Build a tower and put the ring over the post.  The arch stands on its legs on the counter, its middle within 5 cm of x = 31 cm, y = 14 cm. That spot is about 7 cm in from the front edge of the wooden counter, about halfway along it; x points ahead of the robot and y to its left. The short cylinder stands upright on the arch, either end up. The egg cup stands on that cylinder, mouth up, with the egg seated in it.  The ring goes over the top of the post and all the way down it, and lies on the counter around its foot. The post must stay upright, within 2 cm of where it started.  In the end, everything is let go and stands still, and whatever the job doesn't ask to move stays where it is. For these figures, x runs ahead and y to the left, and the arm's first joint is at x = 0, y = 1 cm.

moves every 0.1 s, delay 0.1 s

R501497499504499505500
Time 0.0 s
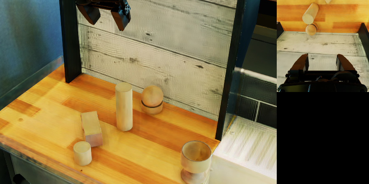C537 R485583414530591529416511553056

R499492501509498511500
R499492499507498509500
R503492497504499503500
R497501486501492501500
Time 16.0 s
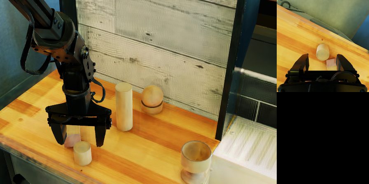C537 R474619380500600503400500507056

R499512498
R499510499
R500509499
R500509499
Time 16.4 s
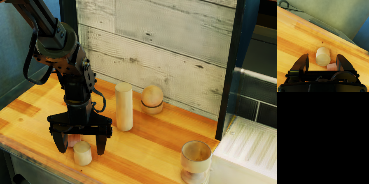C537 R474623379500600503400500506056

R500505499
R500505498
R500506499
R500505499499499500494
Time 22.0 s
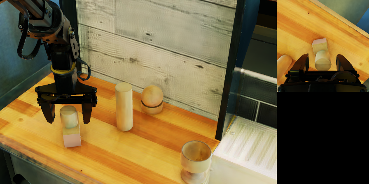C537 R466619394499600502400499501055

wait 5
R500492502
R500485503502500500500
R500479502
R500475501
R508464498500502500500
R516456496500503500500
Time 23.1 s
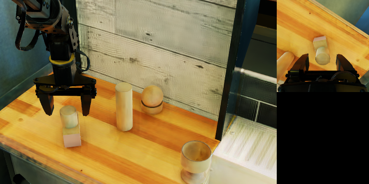C537 R466615394499600502400499501055

R528456491501504499500
R539462485501504499500
R545474482500506499500
R544484483500506500500
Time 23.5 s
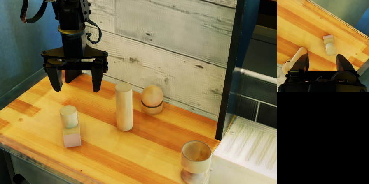C537 R474599391500600502400500502055

R542490481499506500500
R530493486499505500500
R530497486499505500500
R533502484498504501500
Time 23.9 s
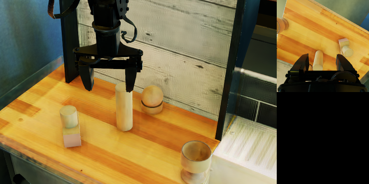C537 R486596386500600502400500506055

R539504481497505501500
R530503484498505501500
R530502485499505501500
R535502485500504500500
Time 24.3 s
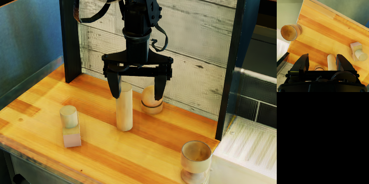C537 R497596381501600501400501508055

R540503484501505500500
R531504487500506500500
R529509487500506500500
R529513488500504500500
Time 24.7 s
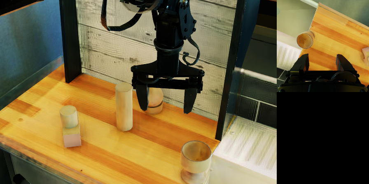C537 R507597376500600500401500511055

R529515486499504501500
R523512489500504501500
R514513492500504500500
R509514494500503500500
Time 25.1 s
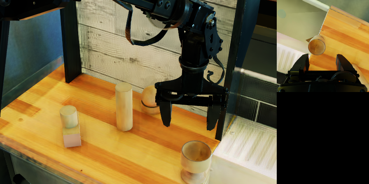C537 R516602372501600500401501513055

R506514495
R505512495499502501500
R503511495
R503509496
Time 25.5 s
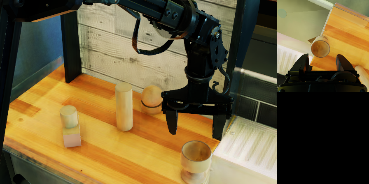C537 R518606372502600501401501515055

R503509495
R504509495499502501500
R504509494
R503506495
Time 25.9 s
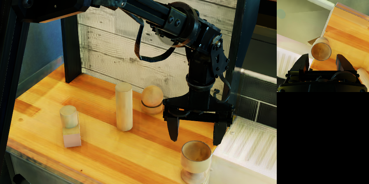C537 R518609372501600500401501515055

R502503496
R502501496
R502501497
R501501498
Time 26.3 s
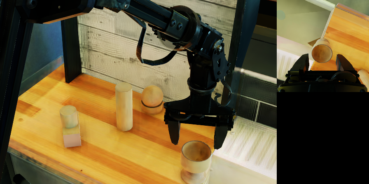C537 R519610371501600500401501516055

hold
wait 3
R499504500501501501500
R498508501502502502500
R499512500
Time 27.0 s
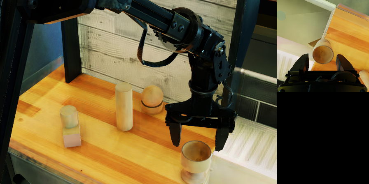C537 R519611370501600500401501517055

R499513500
R498512500
R499508500
R499507500
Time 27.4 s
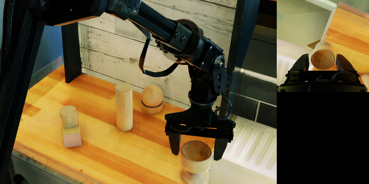C537 R519615370500600501401500517055

R499507501
R498507501
R499506500
R499506500
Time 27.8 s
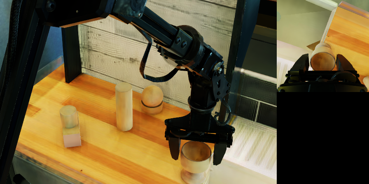C537 R519618370500600500401500517055

R499504501500501501494
R499502500500501501494
R499500501500501500488
R499500501500501500488
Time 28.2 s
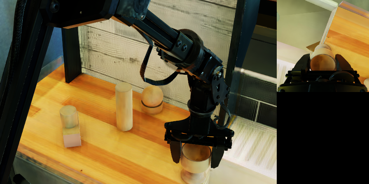C537 R519619370500600500401500517049

R499499502501500500488
R500499501501500500494
R499500501500500500494
R499500501500501500494
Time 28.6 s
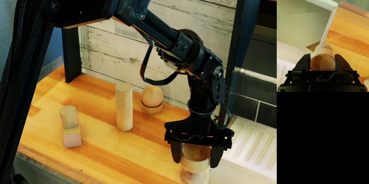C537 R519619370500600500401500517048

R499500500500500501504
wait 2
R501492501501501500500
R501485503502500499500
R496481504
R491478504500499500500
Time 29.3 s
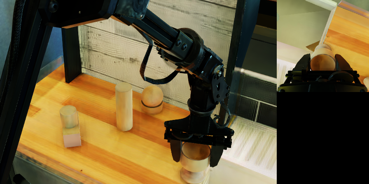C537 R519619370499600501402499518048

R478474509
R467472514
R460476518
R460481518501496499500
